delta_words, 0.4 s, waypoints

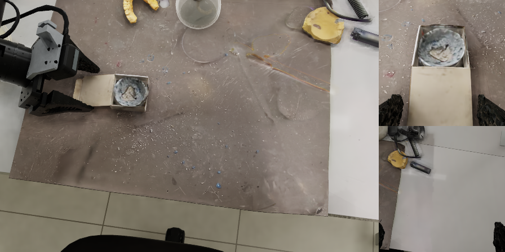R 354 408 282, -1 88 48, 100 1 1, 94. L -169 697 324, 82 57 -7, -8 -1 -100, 65. Camera 715, -2 94 35, 100 2 0

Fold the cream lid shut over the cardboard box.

R right 0 L down 3 near 1 tipaway 1 close 8
